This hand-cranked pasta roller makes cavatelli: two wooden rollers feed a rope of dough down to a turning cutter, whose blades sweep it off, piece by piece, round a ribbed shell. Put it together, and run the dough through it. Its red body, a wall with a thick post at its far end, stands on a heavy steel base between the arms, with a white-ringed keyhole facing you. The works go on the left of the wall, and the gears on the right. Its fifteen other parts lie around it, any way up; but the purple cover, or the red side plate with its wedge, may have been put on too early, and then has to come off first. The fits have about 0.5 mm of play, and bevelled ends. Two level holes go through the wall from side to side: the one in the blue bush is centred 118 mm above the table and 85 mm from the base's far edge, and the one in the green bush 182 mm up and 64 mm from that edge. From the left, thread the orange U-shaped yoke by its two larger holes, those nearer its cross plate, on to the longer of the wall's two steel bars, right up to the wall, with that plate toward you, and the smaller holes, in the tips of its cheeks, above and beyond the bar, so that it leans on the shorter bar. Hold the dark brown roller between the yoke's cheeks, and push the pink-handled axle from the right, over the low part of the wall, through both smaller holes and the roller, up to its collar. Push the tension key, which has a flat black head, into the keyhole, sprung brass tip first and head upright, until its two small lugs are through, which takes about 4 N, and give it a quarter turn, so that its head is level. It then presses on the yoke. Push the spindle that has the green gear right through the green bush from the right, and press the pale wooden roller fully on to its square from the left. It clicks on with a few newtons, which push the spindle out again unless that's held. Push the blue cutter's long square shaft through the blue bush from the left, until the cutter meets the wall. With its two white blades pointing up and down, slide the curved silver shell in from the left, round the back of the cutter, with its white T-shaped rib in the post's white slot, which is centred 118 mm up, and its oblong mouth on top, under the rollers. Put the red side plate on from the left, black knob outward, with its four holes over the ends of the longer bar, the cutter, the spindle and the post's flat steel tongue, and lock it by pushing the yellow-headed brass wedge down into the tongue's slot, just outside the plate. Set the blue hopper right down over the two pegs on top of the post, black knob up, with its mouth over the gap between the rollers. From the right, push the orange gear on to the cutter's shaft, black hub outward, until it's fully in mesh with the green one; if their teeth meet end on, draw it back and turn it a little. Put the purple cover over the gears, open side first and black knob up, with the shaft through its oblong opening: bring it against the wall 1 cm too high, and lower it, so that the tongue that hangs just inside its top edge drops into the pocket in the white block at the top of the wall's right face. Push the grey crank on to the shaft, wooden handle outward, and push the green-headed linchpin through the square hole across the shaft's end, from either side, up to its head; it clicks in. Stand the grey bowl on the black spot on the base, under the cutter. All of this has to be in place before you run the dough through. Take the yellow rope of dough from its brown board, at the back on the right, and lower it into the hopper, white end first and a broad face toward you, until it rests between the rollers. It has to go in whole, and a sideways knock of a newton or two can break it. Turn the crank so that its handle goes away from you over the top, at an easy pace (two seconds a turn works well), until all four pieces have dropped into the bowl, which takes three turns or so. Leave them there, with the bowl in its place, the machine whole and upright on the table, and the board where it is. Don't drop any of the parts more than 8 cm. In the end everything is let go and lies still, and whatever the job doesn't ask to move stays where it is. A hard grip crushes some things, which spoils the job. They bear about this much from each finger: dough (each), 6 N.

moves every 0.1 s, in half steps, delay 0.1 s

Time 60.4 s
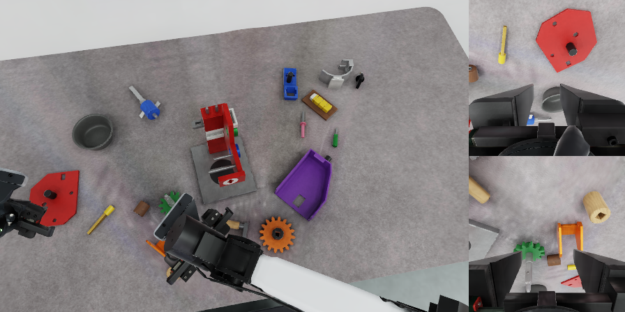C568 R474671275459587527436494424062 L400656285499590544406485529031

R500502504 L504468490524470475500
R501502502 L502466490524472475500
L502464490526472474500
L502462488526472474500
L504460488526472474500
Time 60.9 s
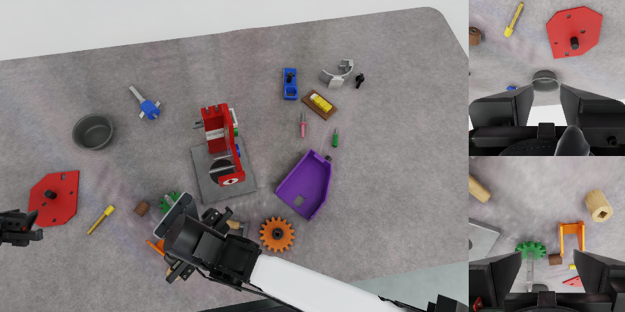C568 R474671275460587528435494424062 L401649281503581559400501504031

L504458488524472475500
L505454487524472475500
L505454487523476477500
L503466492519482483500
L502472495514488488500
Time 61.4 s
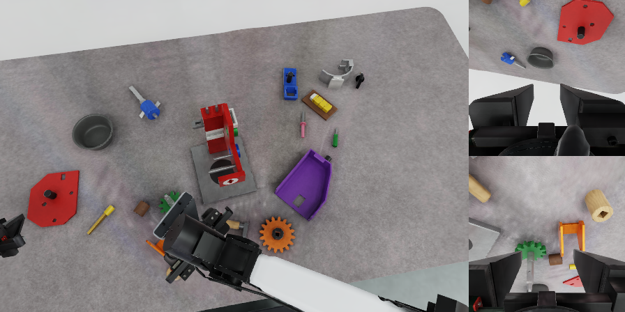C568 R474671275460587528435495424062 L402639277502570572404520483031

L500474496513490490500
L503474497514490492500
L503478497512492493500
L501478497510494494500
L498484501507496497500
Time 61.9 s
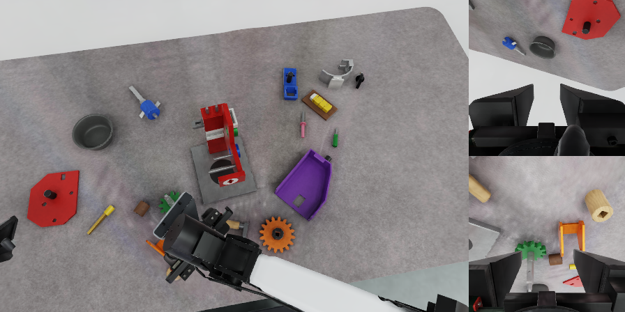C568 R474671275460587528435494424062 L403634275501564577407530477031

L500486500507496497500
L501482497509496496500
L501480497509496496500
L501486502508498499500
L501492502
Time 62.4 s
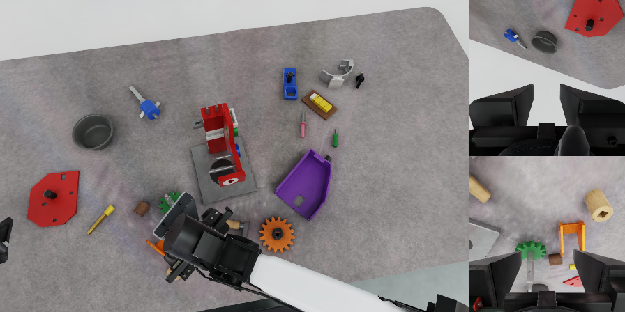C568 R474671275460587528435494425062 L403632274501562579410534474031

L499494503
L498494505
L498492505
L498492505
L499496503
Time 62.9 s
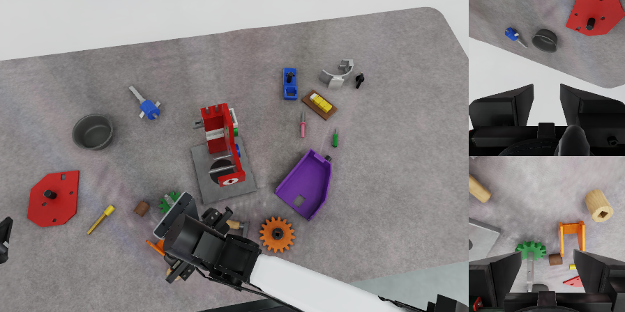C568 R474671275460587528435495425062 L404631274501561580410534475031

hold
hold
hold
R488508496
R475516493502498499500
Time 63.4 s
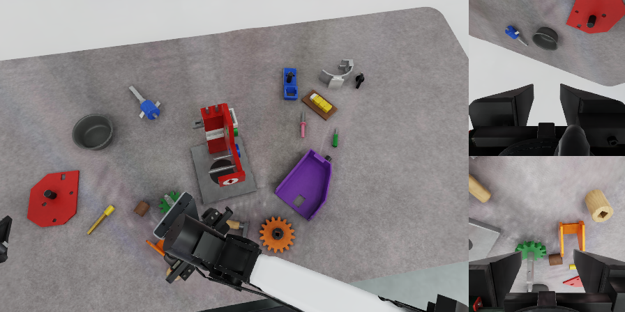C568 R473672276460587529434495425062 L403631274501560580409534475031

R457528485505498496500
R442534481506498498500
R452530483504498498500
R462530492
R465530499504500500500
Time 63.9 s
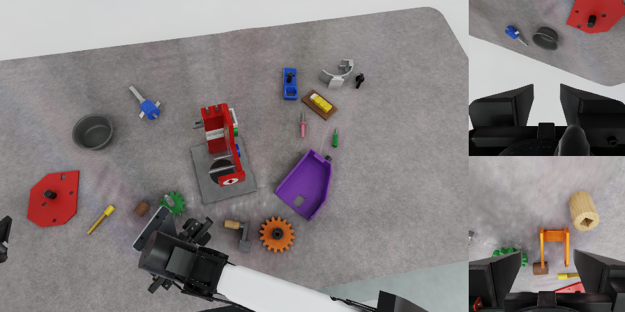C568 R463680272462588530436499423062 L403631274501560580409534475031

R468532500
R480518498
R486514502
R486516508
R488520507
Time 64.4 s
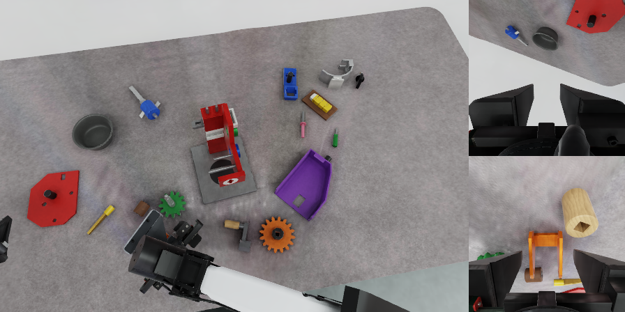C568 R459685272463587531436500423062 L403631274501560580409534475031

R490516506
R490512506
R490512506
R492512506
R493508505
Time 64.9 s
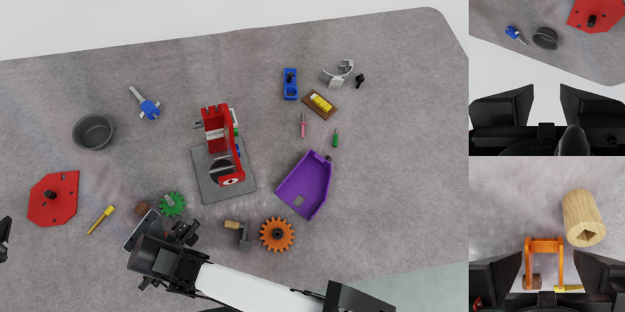C568 R457689273463588531436500423062 L403631274501560580409534475031

R495506504
R494506502
R494504502
R496502500
hold
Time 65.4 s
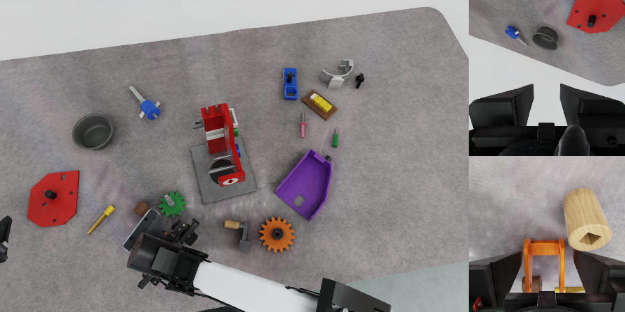C568 R456690274463587531436500423062 L403631274501560580409534475031

hold
hold
hold
hold
hold
R500502500500498500460
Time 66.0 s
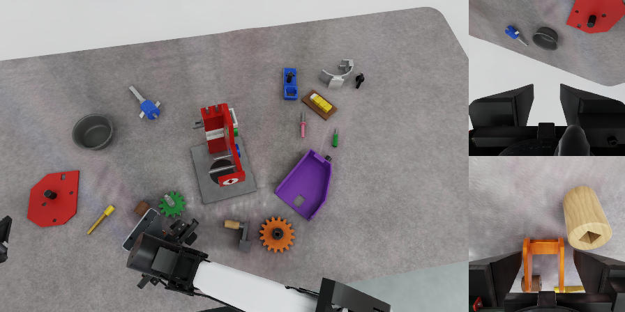C568 R456690274462587531436500423062 L403631274501560580409534475031

R500502500500498500460
R502502499499500498460
R502502499499500498460
R502502499499500498460
R502502499500500500460
